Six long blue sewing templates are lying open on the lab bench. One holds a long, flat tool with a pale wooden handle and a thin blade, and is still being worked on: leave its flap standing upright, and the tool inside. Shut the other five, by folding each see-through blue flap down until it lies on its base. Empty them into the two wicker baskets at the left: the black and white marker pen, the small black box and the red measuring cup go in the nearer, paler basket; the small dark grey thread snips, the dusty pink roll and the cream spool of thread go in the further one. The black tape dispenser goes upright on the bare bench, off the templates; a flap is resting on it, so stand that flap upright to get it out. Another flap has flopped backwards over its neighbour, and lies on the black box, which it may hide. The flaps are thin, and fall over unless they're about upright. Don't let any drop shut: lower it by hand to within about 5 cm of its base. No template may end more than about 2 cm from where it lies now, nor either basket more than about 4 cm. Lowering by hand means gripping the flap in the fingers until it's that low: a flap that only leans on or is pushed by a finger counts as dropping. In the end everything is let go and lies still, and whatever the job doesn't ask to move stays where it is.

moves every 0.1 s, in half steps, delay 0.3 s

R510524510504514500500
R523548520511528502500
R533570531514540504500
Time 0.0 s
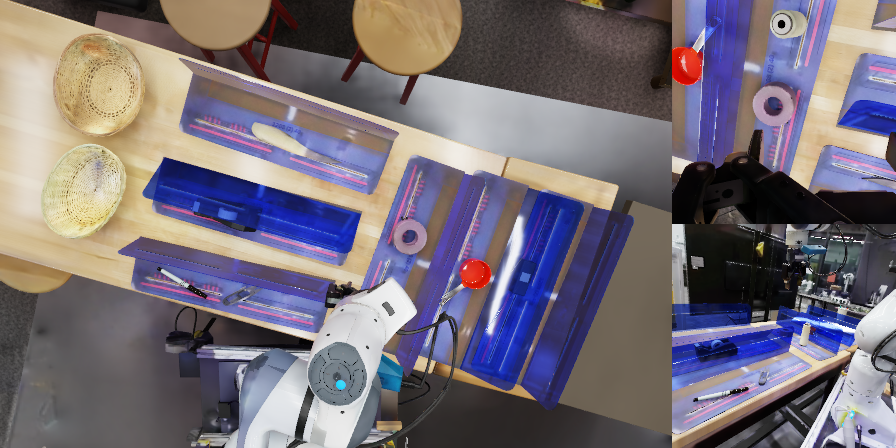C599 R519708191520598499403520515087e472637077

R543584534517546503500
R544586537516550505488
R541586537518550506488
R540584539519552507478
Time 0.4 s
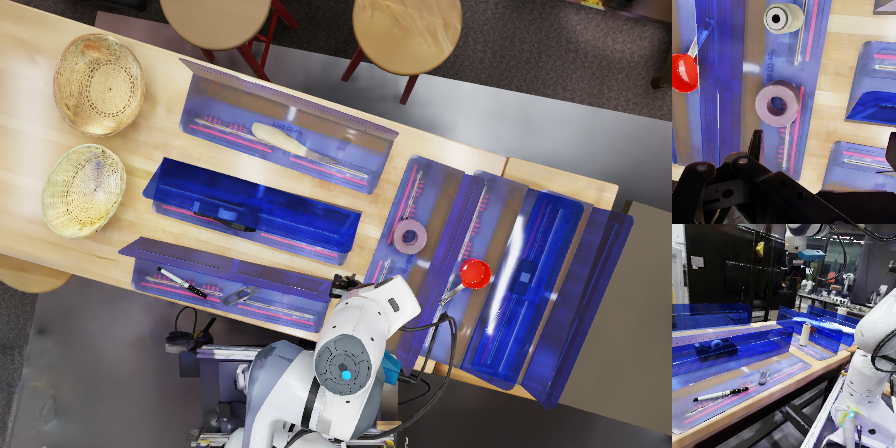C599 R523717195520598501407519533086e472637081

R540582539520552505487
R538582538520552505476
R538582538520552505486
R538582538519550507487
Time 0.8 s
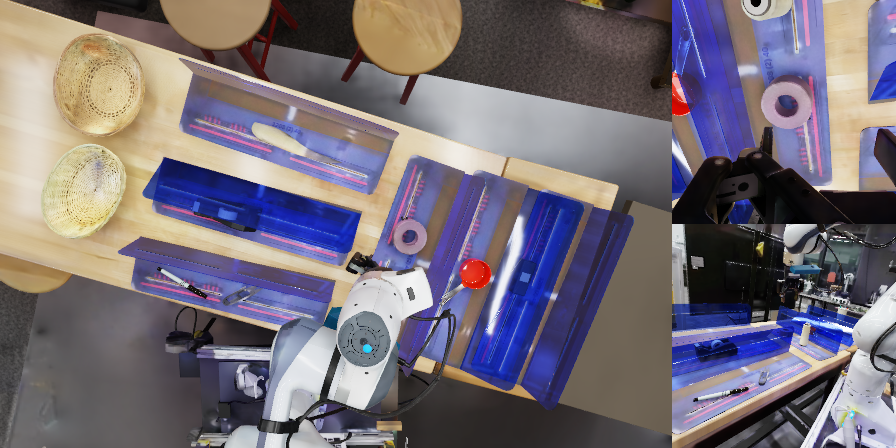C599 R529728199519598504416514553064e474636088

R541582537519550507495
R539580536518548506500
R537574533516544505500
R530562529514536504500
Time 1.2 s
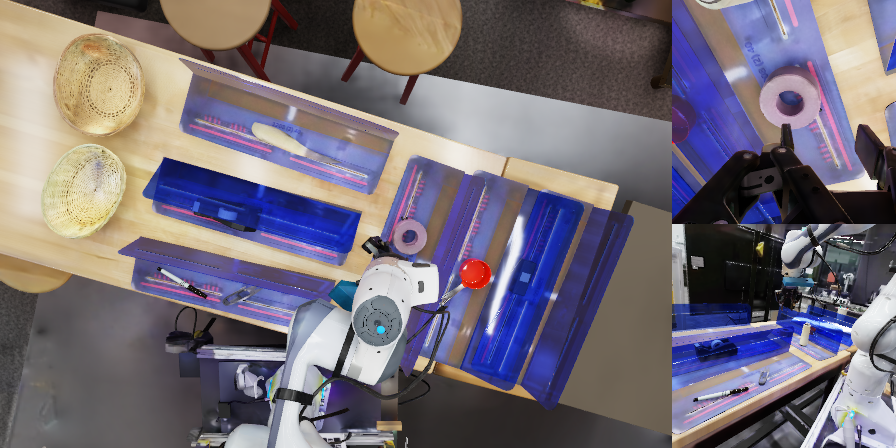C599 R534740204519598508432508573049e476636096

R522552522510524503500
R517542514508516502500
R513536510505510503500
R511530509505506503500
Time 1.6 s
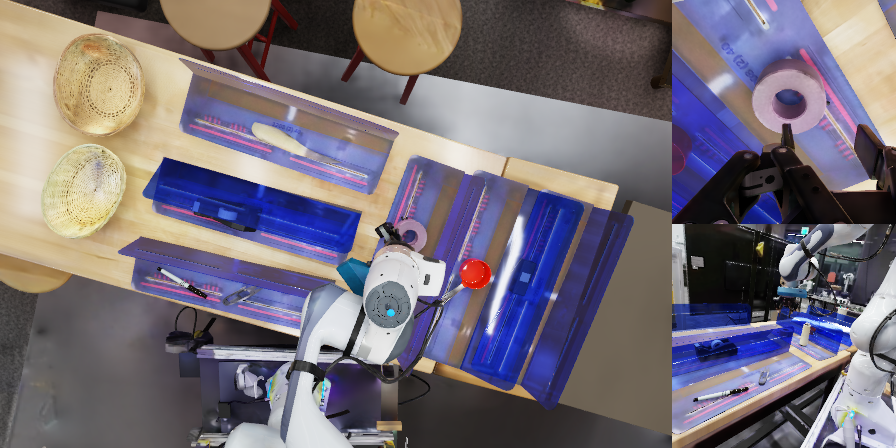C599 R538750208520598510446503584049e479637104

R509524508503506502500
R509522508503504502500
R509520505503504502500
R510520506504504500500
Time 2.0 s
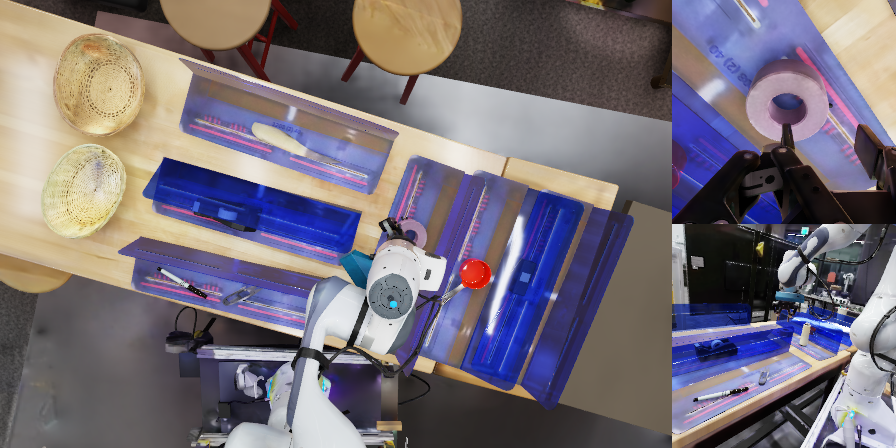C599 R539755209520598510448502585049e480637108

R510518506504504500500
R509514505503504502500
R505508503
R505504503
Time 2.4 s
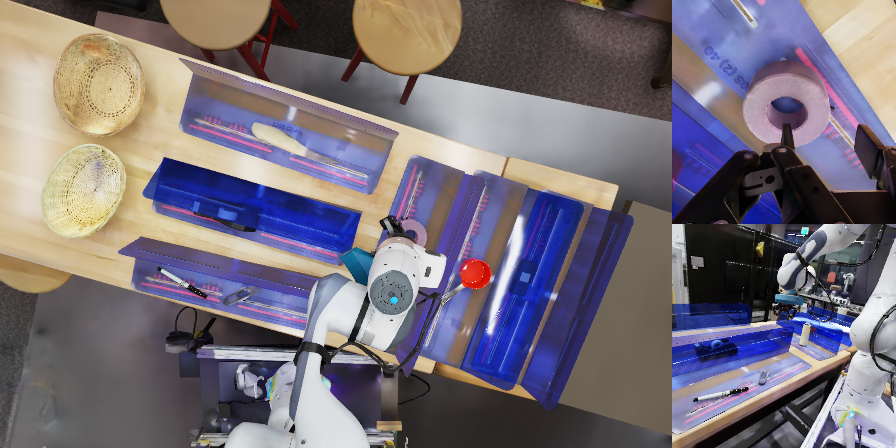C599 R540758209520597510449502586049e481638110

R505500503504504500500
R505500503504504500500
R505500503
R504500500
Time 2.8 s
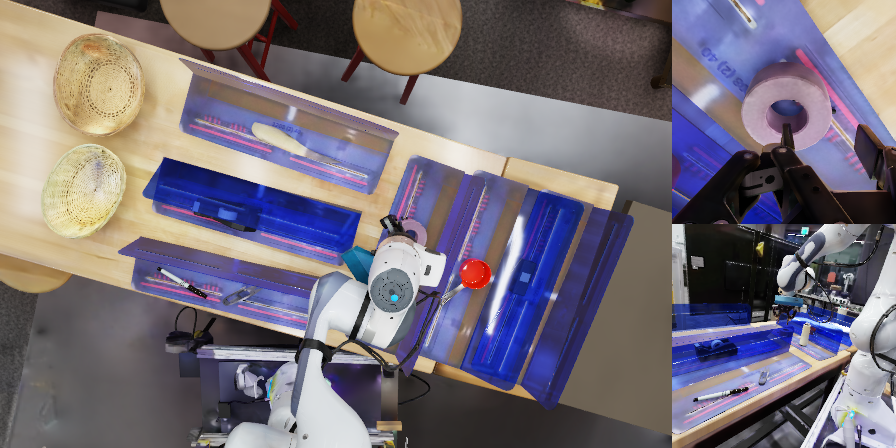C599 R540759209520598510449502586049e481638111

hold
hold
hold
hold
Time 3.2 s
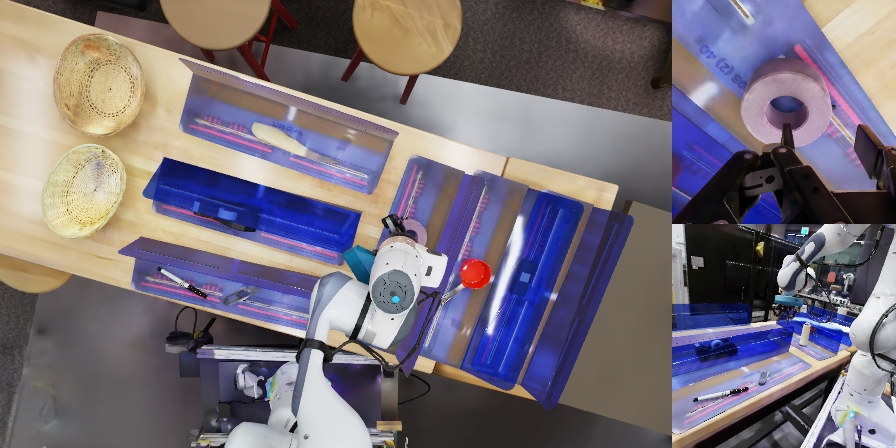C599 R541759210520597511450501587049e481638111

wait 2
R501520503
R502536504
R504548505
R507548504
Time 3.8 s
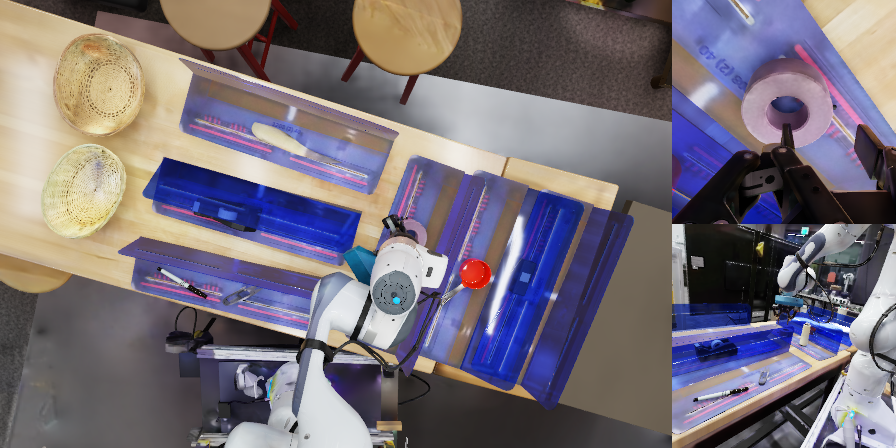C599 R541759210520597511450500587049e482638112

R509542505
R509534505
R509526505
R509522505
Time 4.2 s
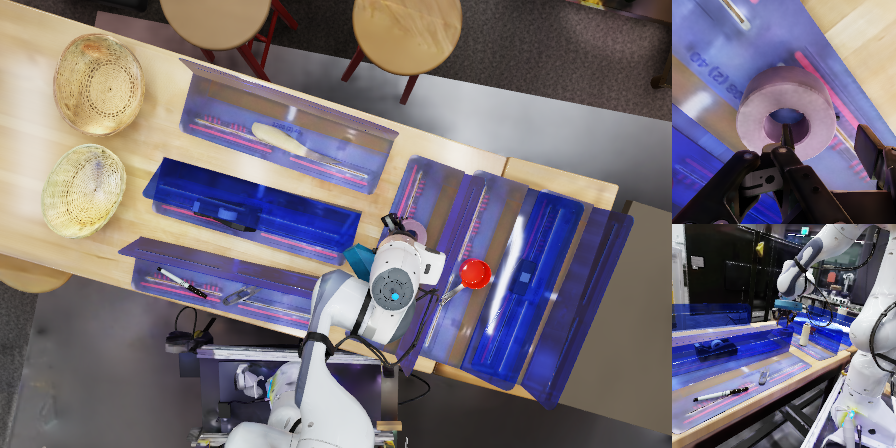C599 R541766210520597511450500587049e483639115

R509520505
R508520507
R506518506
R506512506
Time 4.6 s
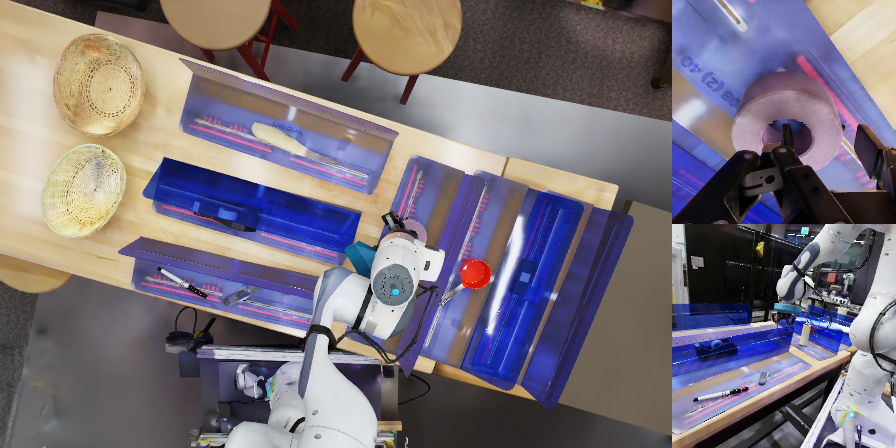C599 R542770210520597511450500587049e484640118

R506506506
R507502504
R507498504
R505498503
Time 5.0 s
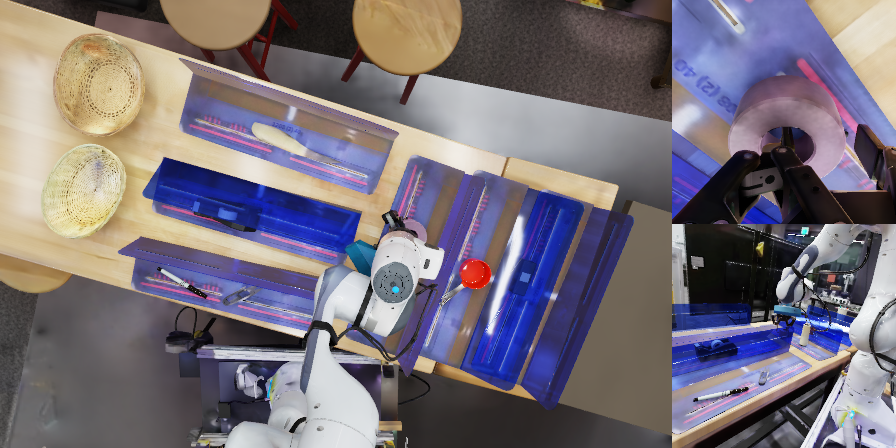C599 R542772210520597511450500587049e485641119

R504498505
R504498505
R504500505
hold
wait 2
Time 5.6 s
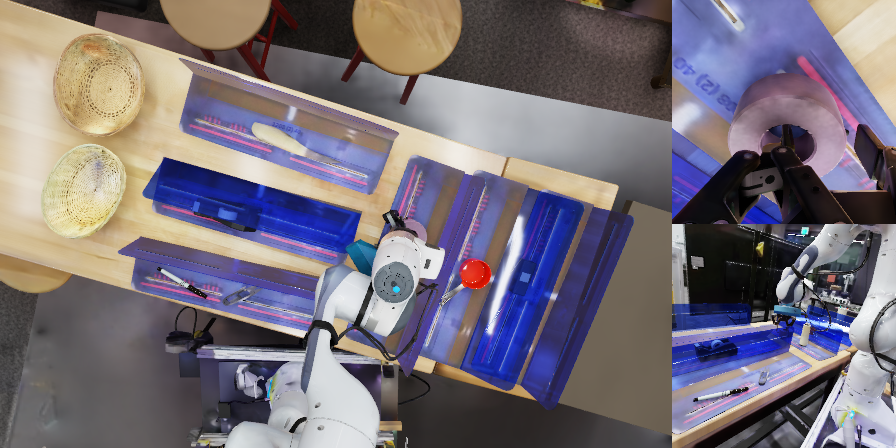C599 R543772211520597512450500587049e485641120

hold
hold
hold
hold
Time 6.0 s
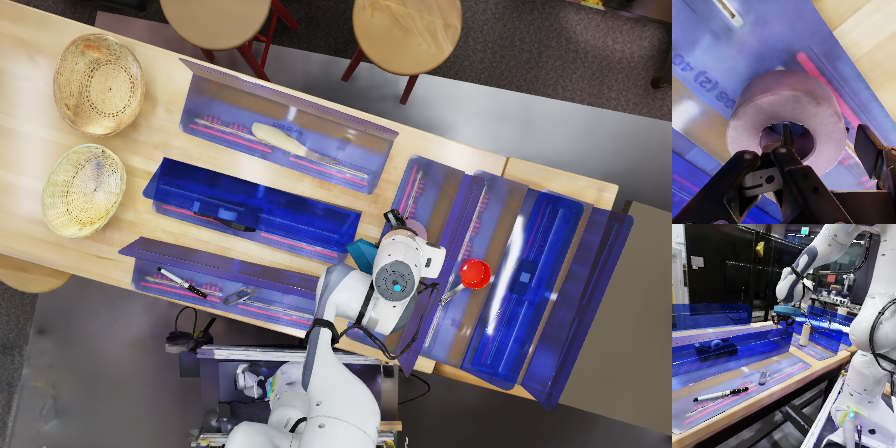C599 R543772211520597511450500587049e485641120

R497498498499500502460
R497498498499500502460
R497498498499500502460
R497498498499498502464
R497498498499498502474
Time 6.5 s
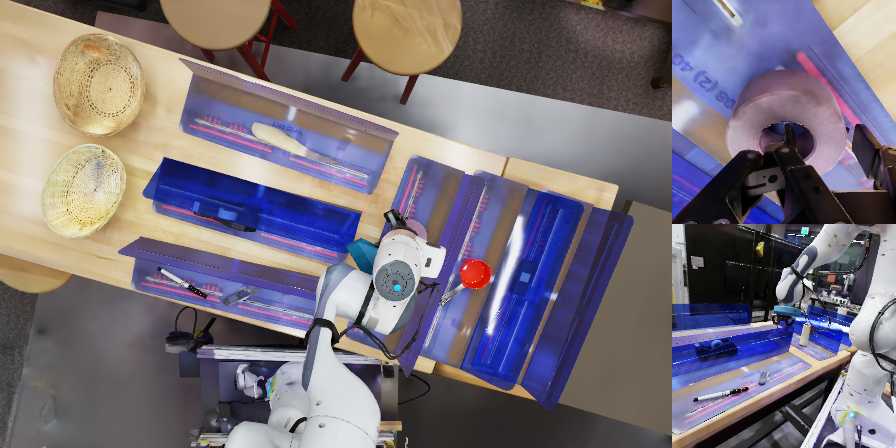C599 R543772211520597511451500587031e485641120

R497498498499498502477
R498498496500498500477
R499500497500498500478
R499500497
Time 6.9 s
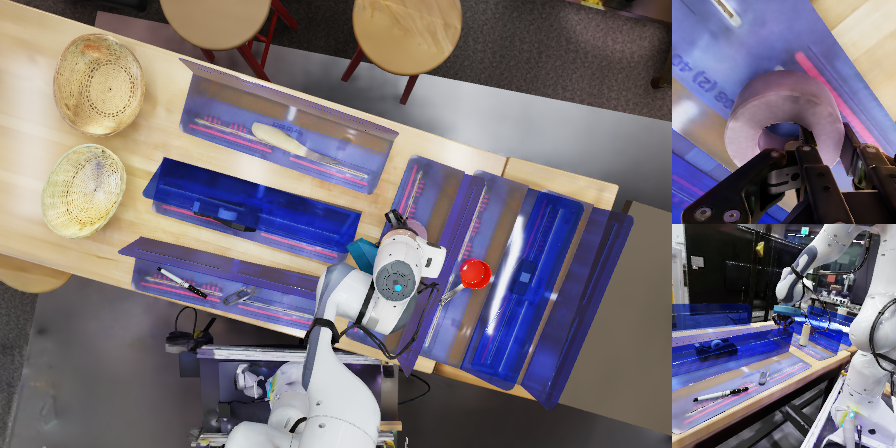C599 R543772211519597511451500587023e485641120

hold
hold
hold
R497468498
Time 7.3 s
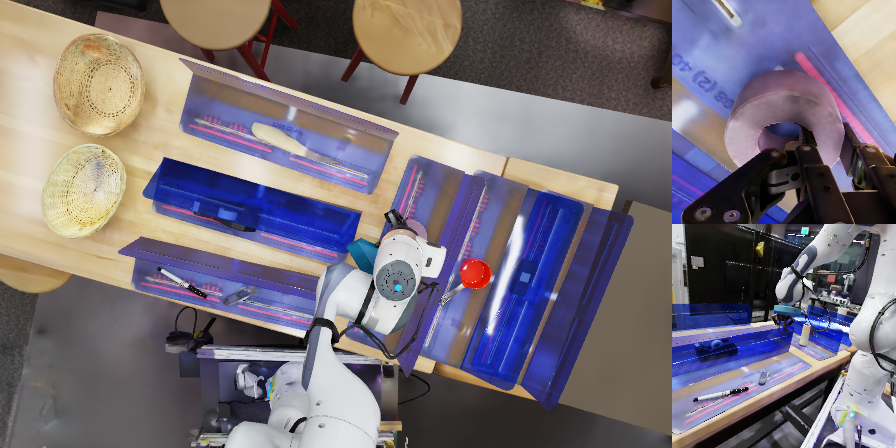C599 R543772211519597511450500587023e485641120

R493438500
R463410511502492501490
R436394523504484500490
R402394534507478500490
R382400541509474501490
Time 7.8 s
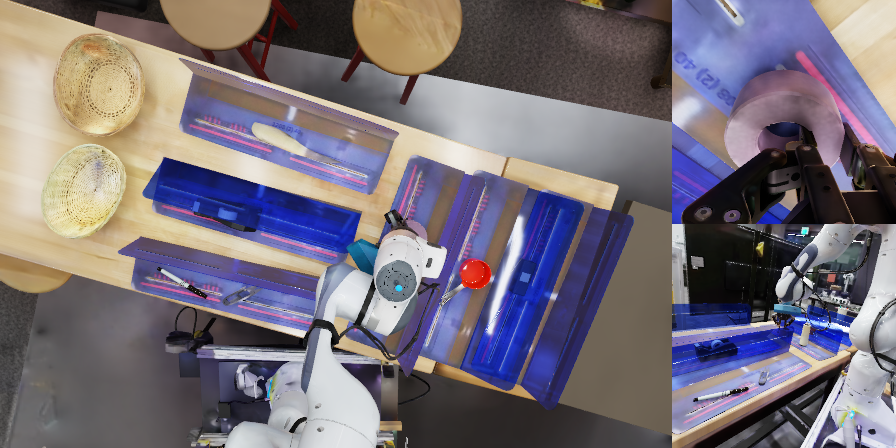C599 R542768212519598511449500586023e484640117

R384424537508474502490
R393444529506476501490
R406460522504480500490
R440476512503486499490
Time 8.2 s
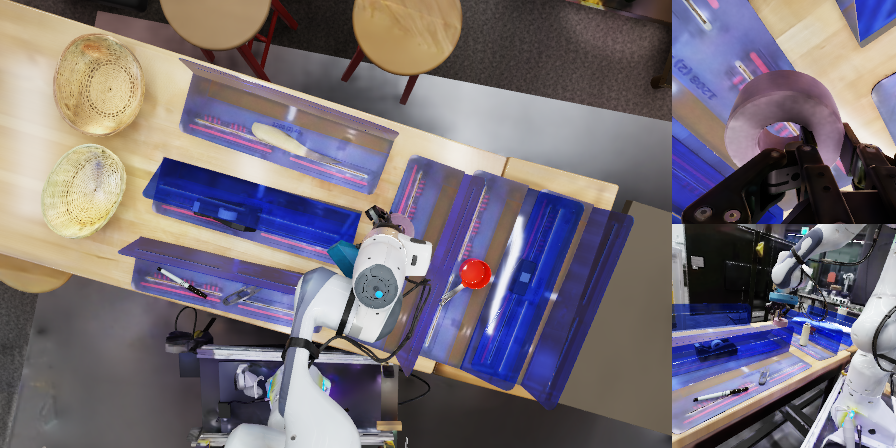C599 R527753219517597517439497579023e479638110

R439486513504486500490
R433490517504486500490
R420490523506484501490
R433490519505488499490
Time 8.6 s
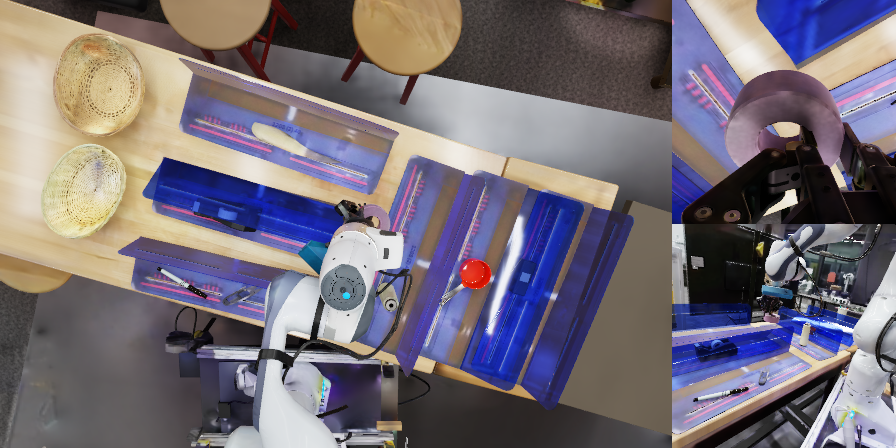C599 R515748223515597520432495573023e476637106

R431490523507486500490
R429490526507486500490
R419490532509484501490
R436490530509488501490
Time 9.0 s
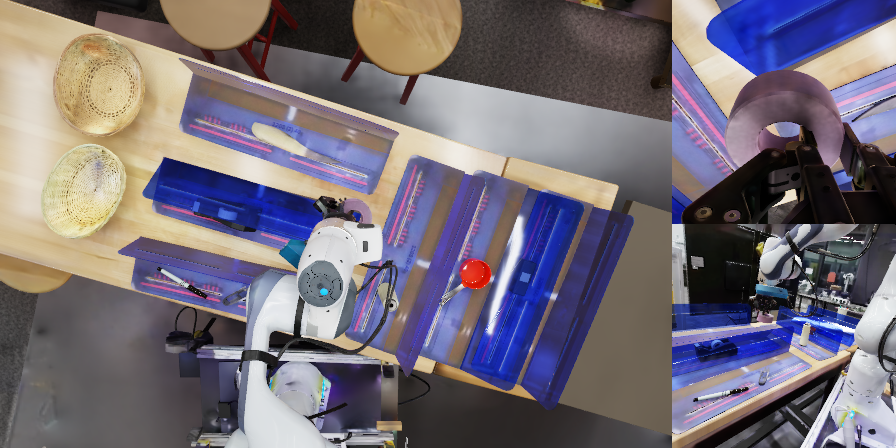C599 R502748226512597522426494567023e475637106

R434490534510486499490
R431490539510486499490
R421490545512484500490
R436492539509486501490
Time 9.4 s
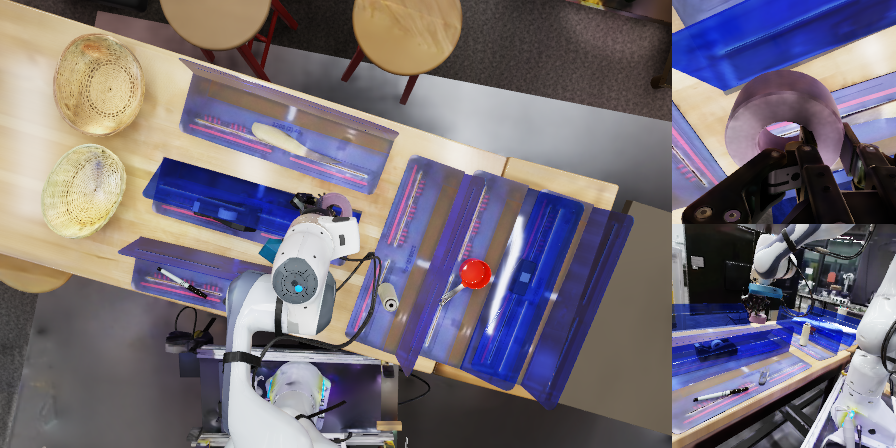C599 R491747229510597524421493561023e473637106

R434494543509486501490
R431496548509486501490
R420498555509484501490
R434500550509488501490
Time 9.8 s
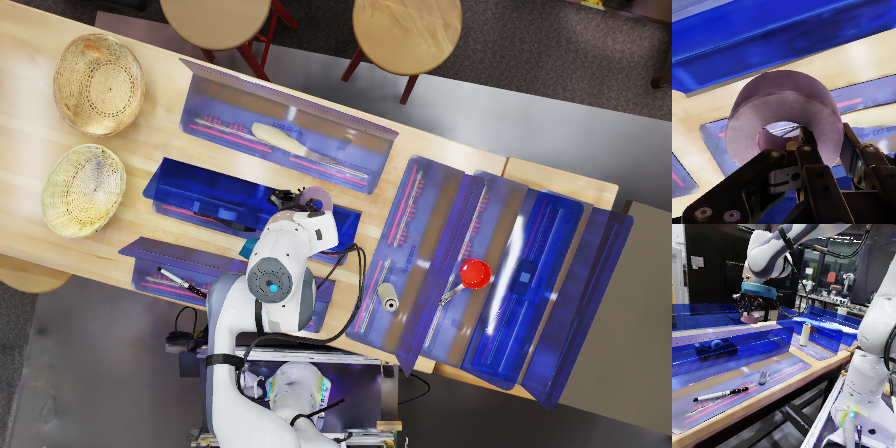C599 R480746232508596527416491554022e472637107

R432502551508486502490
R428500553508486502490
R417500556509484501490
R432500551509488501490
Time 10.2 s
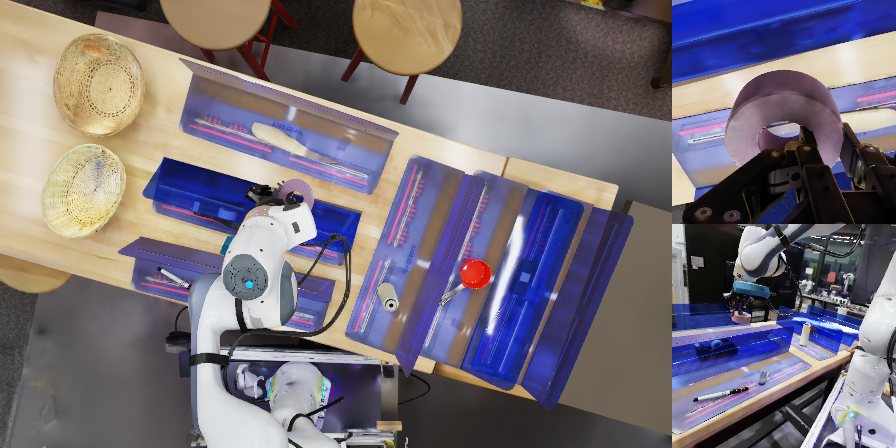C599 R471746236506595529413490548022e471637109

R429500551509486501490
R427500555509486501490
R418500559509484501490
R433500552509486501490
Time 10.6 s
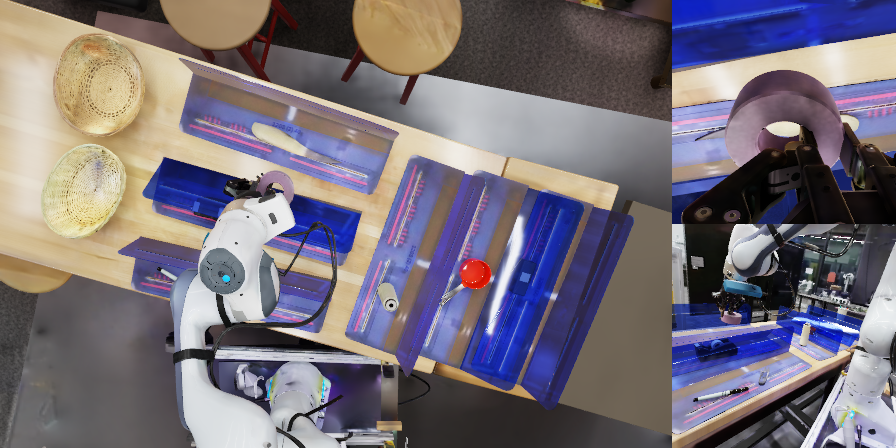C599 R460745240503595532409489541022e470638112

R431502555509486501490
R429502556509484501490
R418500559509482501490
R432500553509486501490
